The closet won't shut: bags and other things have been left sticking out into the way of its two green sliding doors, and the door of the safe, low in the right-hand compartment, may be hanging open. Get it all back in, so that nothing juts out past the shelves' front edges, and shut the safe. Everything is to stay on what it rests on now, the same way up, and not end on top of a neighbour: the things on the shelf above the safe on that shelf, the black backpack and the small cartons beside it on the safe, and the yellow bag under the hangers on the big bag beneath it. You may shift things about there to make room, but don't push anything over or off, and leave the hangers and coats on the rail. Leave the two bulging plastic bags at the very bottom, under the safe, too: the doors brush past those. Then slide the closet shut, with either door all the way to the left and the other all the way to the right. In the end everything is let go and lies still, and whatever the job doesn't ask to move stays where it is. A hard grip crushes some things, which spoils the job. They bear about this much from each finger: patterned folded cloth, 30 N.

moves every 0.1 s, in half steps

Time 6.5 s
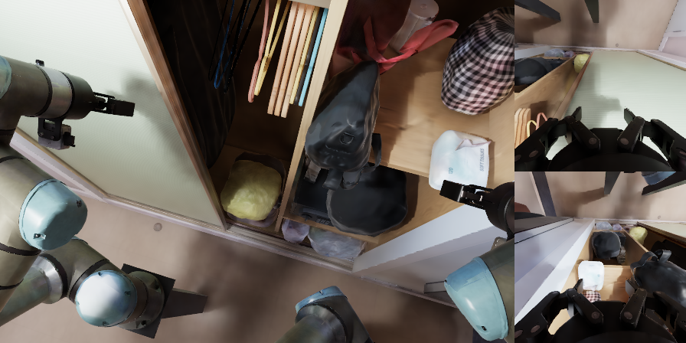C568 R601646297515587547403503526087 L427648347512587548403499526088

R506512499504502499500
R510522500506504499500
R524552497516506497500
R534574497524510495500
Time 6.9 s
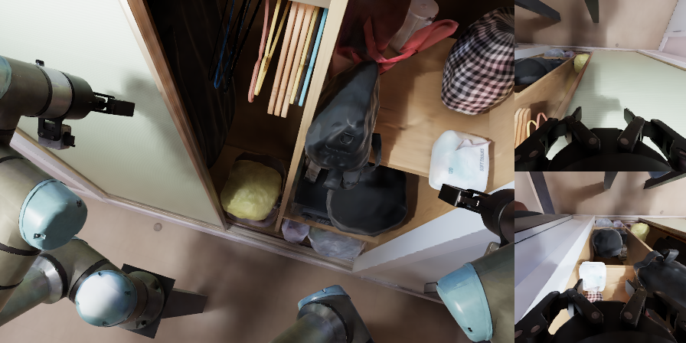C568 R603650297517585550404502528087 L427648347512587548403499526088

R542596496529508492491
R540598498528506488491
R533588502523500483474
R525576503520496480483
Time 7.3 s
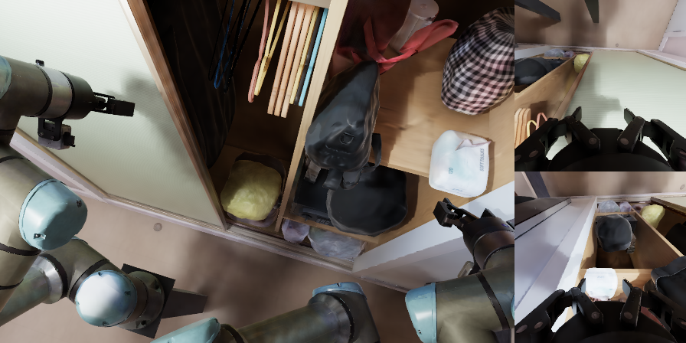C568 R611670297525572564405505532069 L427648347512587548403499526088

R515558505515492481471
R513550504511492484486
R509530504508494488482
R507520503505496493494
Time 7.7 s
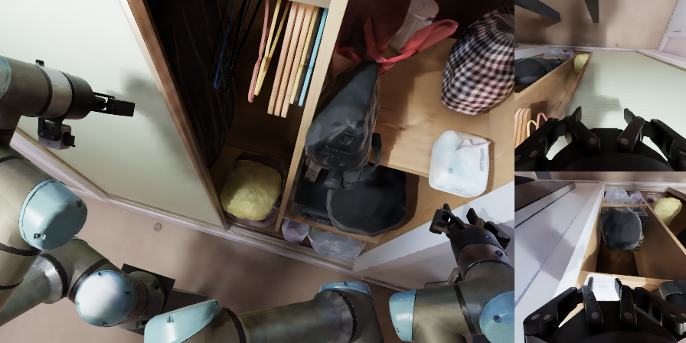C568 R613678298529565570405512528045 L427648347512587548403499526088

R502508502
R500504500
hold
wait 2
R503500505 L503512495
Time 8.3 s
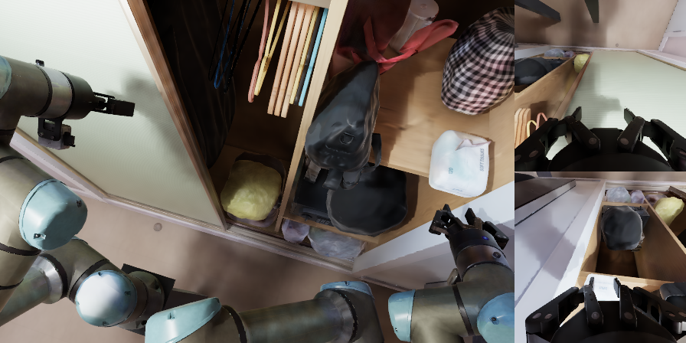C568 R613679298529564571405512528043 L427649347512587548403499526088

R504502511 L508522490496500501500
R510506529 L520552476490498502500
R512510540 L528576466486498503500
R513510546 L537608452482496503500
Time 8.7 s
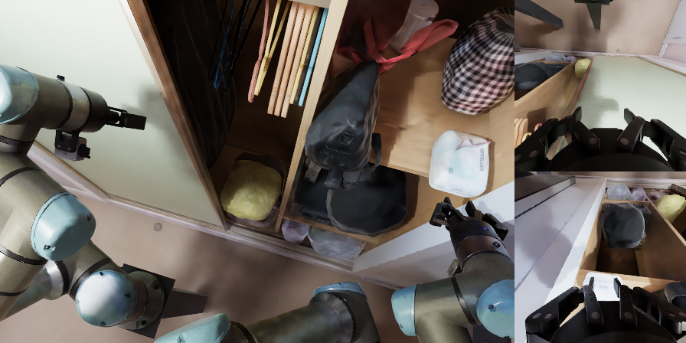C568 R615680303529564571405513528043 L431659343511590542403500525088

R512506542 L544624444480496504500
R512500542 L548636442478494504500
R513498544 L548636444478496504500
R514496552 L546638452482494503500
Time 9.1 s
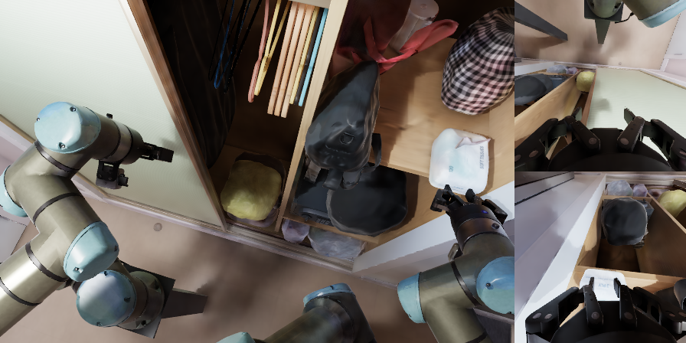C568 R617680310529564571405512528043 L438681333507595532402500522088

R517496556 L547642460486494503500
R518496560 L545646471490492502500
R518496558 L544648477491492504500
R514496552 L544650485495490503500
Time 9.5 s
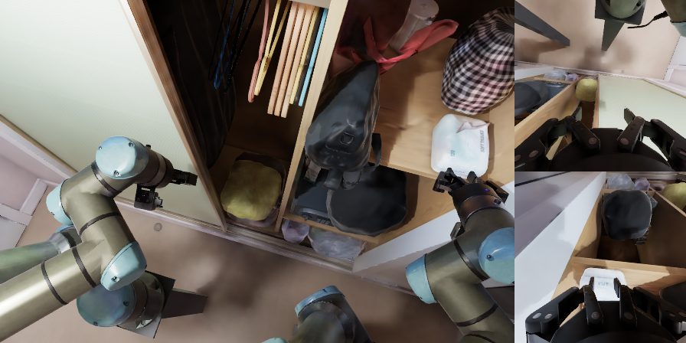C568 R620679322529564571405512528043 L447711327504597524401500517088

R512496542 L543650490496488503500
R507498523 L540648494498488500500
R504498509 L538646497498488500500
R496492489 L535636501500490500500
